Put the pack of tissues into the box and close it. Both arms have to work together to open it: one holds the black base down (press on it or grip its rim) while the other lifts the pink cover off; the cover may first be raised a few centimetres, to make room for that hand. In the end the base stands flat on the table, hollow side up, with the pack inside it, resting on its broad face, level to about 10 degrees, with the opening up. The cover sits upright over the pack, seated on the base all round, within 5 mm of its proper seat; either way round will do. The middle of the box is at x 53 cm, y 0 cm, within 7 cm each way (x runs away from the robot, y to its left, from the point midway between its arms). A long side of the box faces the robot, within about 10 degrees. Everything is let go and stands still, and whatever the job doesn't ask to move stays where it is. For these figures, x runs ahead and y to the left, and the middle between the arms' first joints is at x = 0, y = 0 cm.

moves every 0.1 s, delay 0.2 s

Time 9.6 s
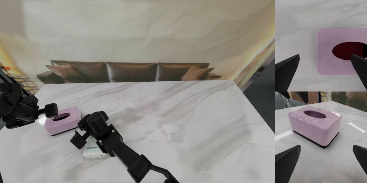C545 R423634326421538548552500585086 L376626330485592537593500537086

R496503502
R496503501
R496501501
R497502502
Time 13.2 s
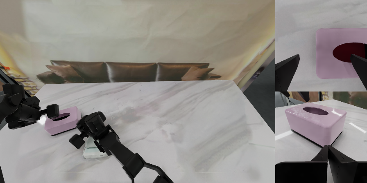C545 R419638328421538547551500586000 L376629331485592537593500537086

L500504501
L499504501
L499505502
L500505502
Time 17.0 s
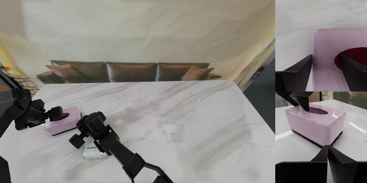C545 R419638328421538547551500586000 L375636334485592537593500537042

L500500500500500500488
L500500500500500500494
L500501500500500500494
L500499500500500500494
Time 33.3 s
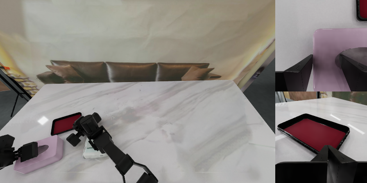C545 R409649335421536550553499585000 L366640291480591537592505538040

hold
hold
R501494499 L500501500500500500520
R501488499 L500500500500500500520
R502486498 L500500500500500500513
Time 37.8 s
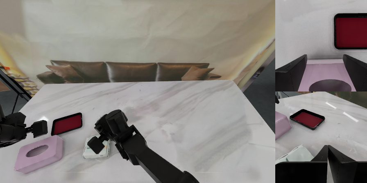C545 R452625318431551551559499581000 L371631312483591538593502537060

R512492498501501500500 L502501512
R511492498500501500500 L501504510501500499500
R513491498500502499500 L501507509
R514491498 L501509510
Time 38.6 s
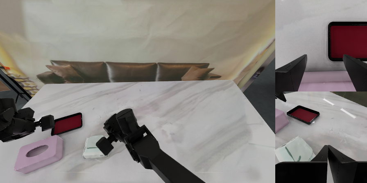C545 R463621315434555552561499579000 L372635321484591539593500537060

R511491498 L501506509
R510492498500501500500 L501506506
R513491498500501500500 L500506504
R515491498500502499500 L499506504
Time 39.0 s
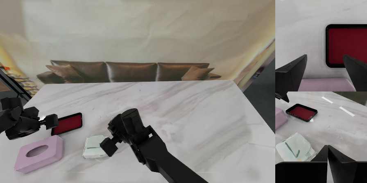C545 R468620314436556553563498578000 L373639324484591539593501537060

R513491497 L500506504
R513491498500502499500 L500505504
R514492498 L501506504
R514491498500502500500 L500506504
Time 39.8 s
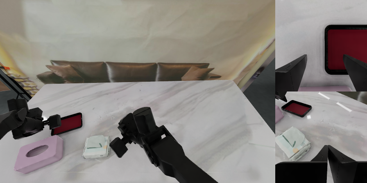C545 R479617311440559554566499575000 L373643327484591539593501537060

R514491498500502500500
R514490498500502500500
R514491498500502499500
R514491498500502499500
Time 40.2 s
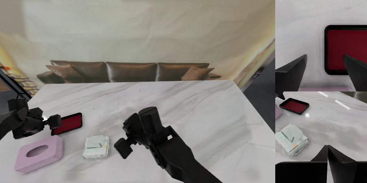C545 R484615310443561554568499573000 L373643327484591539593501537060

R511492498
R511492498501502500500
R513491498501502500500
R514491498500503500500
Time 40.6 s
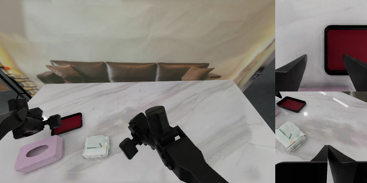C545 R489614309445563555570499571000 L373643327484591539593501537060

R515492498500503499500
R514491498
R514491497500502499500
R515492497
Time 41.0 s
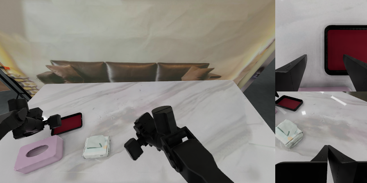C545 R495612308448565556572499569000 L373643327484591539593501537060

R511491498500502500500
R511492498500503500500
R512492498
R514491498501503500500
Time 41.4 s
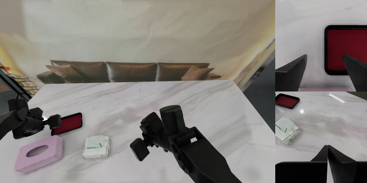C545 R500611306450566556574499567000 L373643327484591539593501537060

R513492498500503500500
R511492498500502499500
R511492499500502499500
R509492499
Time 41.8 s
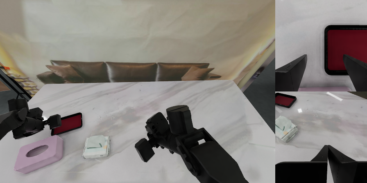C545 R506609305453568556577500564000 L373643327484591539593501537060

R509493499501502500500
R508493499
R507494499501502500500
R505494500
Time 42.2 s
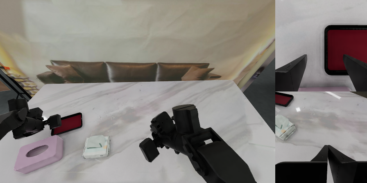C545 R509608304455569557578500562000 L373643327484591539593501537060

R505495500
R505494499
R505494499501501500500
R504495500
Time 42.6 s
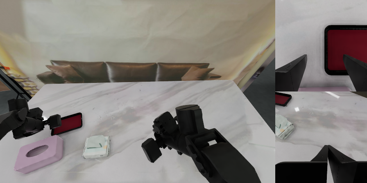C545 R511607304456569557579500561000 L373643327484591539593501537060

R504494500501501500500
R504494500
R505494500501501500500
R505494500
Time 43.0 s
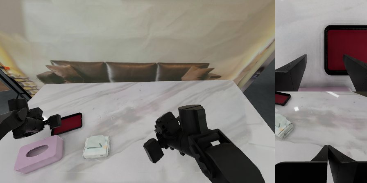C545 R513607303457570557580500560000 L373643327484591539593501537060

R504494500501501500500
R504493499
R504493500501501500500
R504494500
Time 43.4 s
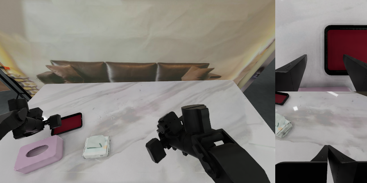C545 R514607303458570557581500559000 L373643327484591539593501537060

R503494500501501500500
R502495500
R501495501
R500494501
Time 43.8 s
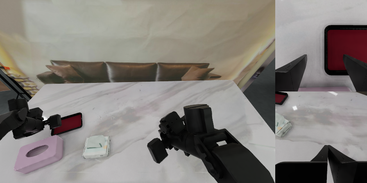C545 R516606303459571557581500558000 L373643327484591539593501537060

R500495501
R500495501
R500497501
R500498500
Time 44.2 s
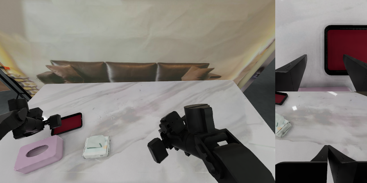C545 R516605303459570558581500558000 L373643327484591539593501537060

R500498500
hold
hold
hold
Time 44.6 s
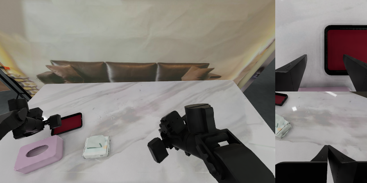C545 R516605303459570558581500558000 L373643327484591539593501537060

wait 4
R500500500500500500540 L500501501500500500494
R500500500500500500540 L500503501500500500494
R500500500500500500540 L500504502500501500488
R501500500500500500540 L500505502500501500488
R500500500500500500539 L500505502500501500488
R500500500500500500527 L500505502
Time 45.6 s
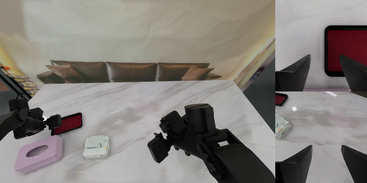C545 R516605303459570558581500558059 L372645327484591539593501537035

R500501500500500500505 L501505502
L500504501
L500504502
L500504502
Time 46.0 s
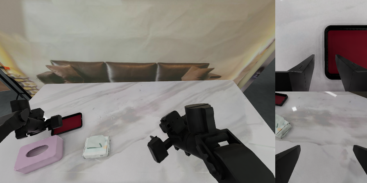C545 R516605303459570558581500558085 L372646328484591539593501536035

L500504502
L500504502
L500503502
L499503502
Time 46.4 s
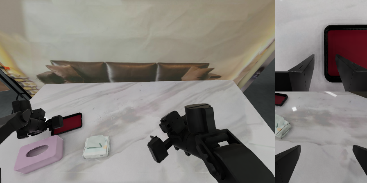C545 R516605303459570558581500558085 L372648329484591539593501536035

L499503502
L499504502
L500505501
L500504502
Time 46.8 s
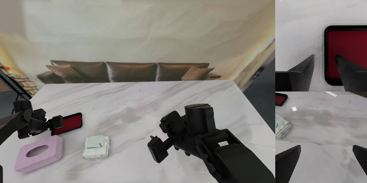C545 R516605303459570558581500558085 L372649329484591539593501536035

L500504502
L500504501
L500502501
hold
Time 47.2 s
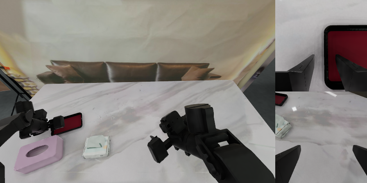C545 R516605303459570558581500558085 L372650330484591539593501536035

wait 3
L500501500500500500494
L500501500500500500494
L500500499500500500488
L501500500500501500488
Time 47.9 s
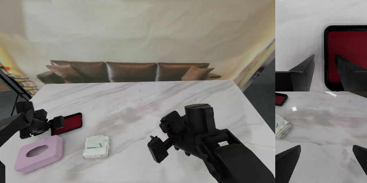C545 R516605303459570558581500558085 L372651330484591539593501536024

L500500500500500500488
L499499500500500500494
L500500500500500500492
L500500500500500500496
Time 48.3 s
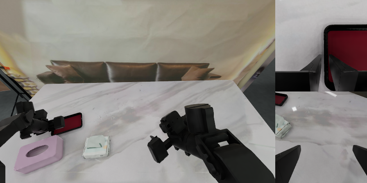C545 R516605303459570558581500558085 L372651330484591539593501536003

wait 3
L500500500500500500504
hold
L500494500
L500488500
L500484500
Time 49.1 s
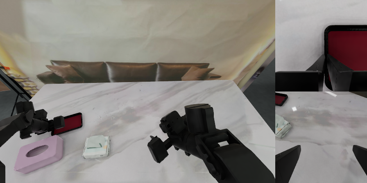C545 R516605303459570558581500558085 L372651330484591539593501536002

L500484500
L500490501
L500495500
hold
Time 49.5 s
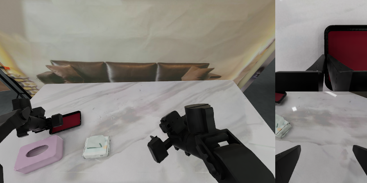C545 R516605303459570558581500558085 L372645330484591539593501536002

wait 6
L507502503
L525501510500502499500
L551501518499504499500
L576501523499506499500
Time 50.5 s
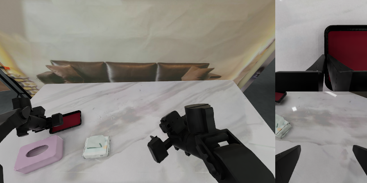C545 R516605303459570558581500558085 L375645331485591539594501535002

L596501523499508499500
L607502517500508499500
L613500507500509499500
L614501496500509499500
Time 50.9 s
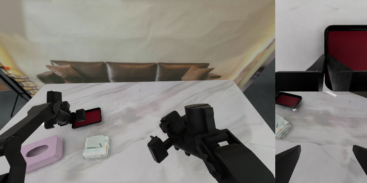C545 R516605303459570558581500558085 L412645340490592539597500525002

L608501487500509500500
L597501481501507500500
L580500478501506500500
L558500480501505500500
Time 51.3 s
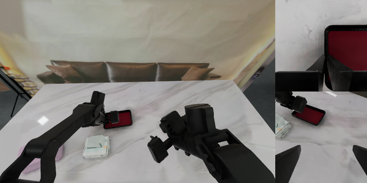C545 R516605303459570558581500558085 L455646336495591540599500513002

L533500487500503500500
L512500495
hold
hold
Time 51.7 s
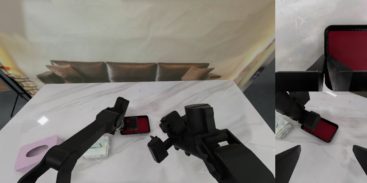C545 R516605303459570558581500558085 L471646330497591541600500508002

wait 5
L500502500
L500503500
L501505499
L501505499
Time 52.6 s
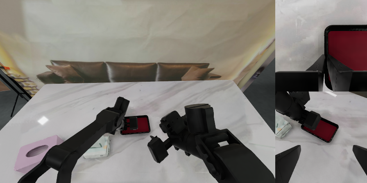C545 R516605303459570558581500558085 L471646330497591541600500508002

L500506500
L499506500
L500505500
L501505499
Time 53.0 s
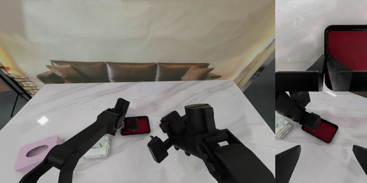C545 R516605303459570558581500558085 L471648330497591541600500508002

L500505499
L499505500
L500504500
L500504499
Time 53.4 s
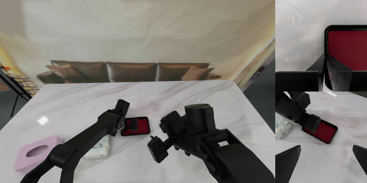C545 R516605303459570558581500558085 L471650330497591541600500508002

L500504499
L500505500
L500504500
L500504499
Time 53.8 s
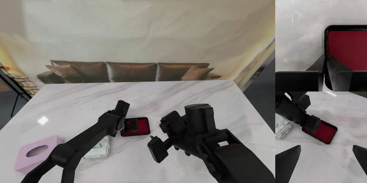C545 R516605303459570558581500558085 L471651330497591541600500508002

L500505499
L500500500
hold
hold
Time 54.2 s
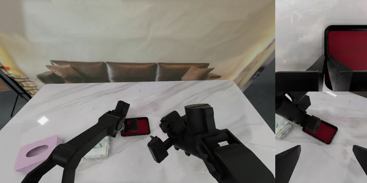C545 R516605303459570558581500558085 L471651331497591542600500508002

hold
hold
L500501500501500500540
L500501500501500500540
L499500500500500500540
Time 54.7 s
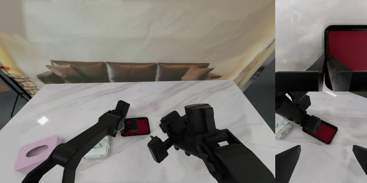C545 R516605303459570558581500558085 L471651330497591541600500508012

L500498500500500500540
L500492497500499500535
L501485493500500500522
L501472492
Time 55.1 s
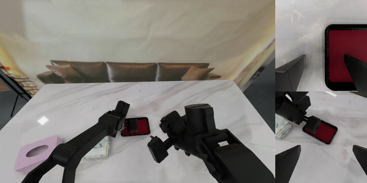C545 R516605303459570558581500558085 L471651330496591541600500509084

L501463493
L501466496
L500474499
L500487500
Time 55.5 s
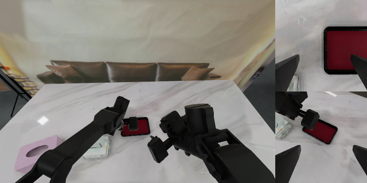C545 R516605303459570558581500558085 L471638327497591541600500508086

L500495500
hold
hold
hold
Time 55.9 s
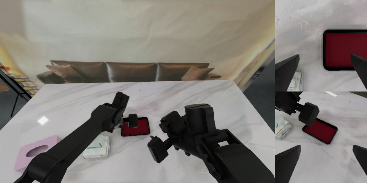C545 R516605303459570558581500558085 L471635327497591541600500508086

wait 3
L500500500500499500500
L499500498499497499500
L497501496498493498500
L495502495498489498500
L492503493497485497500
L491504491496483497500
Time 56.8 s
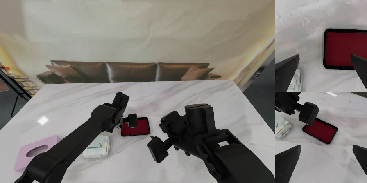C545 R516605303459570558581500558085 L470636326495592539599498517086

L490504489495480497500
L490503488496478497500
L489503487496476497500
L488502486496474498500
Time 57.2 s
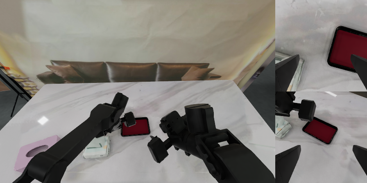C545 R516605303459570558581500558085 L466637322489594532590496543086

L488501485496473498500
L486502484497472499500
L487501485498472500500
L486500485498472501500
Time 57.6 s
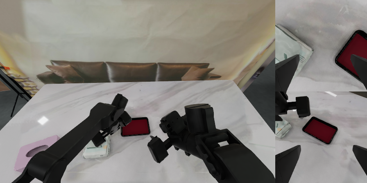C545 R516605303459570558581500558085 L462637316481596521568497573086

L487499485498473501500
L488498484499474502500
L489498486500475502500
L490498487500477503500
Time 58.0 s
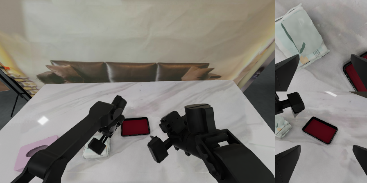C545 R516605303459570558581500558085 L456637310472596510536500593086

L490497488500479503500
L491497489501482503500
L492497491501485503500
L494498493501488503500
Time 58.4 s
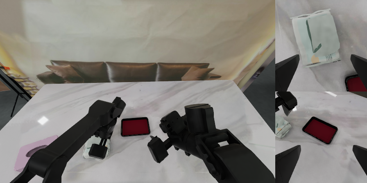C545 R516605303459570558581500558085 L453635305466594502508501600086

L496499495501491502500
L498499497500494501500
hold
hold
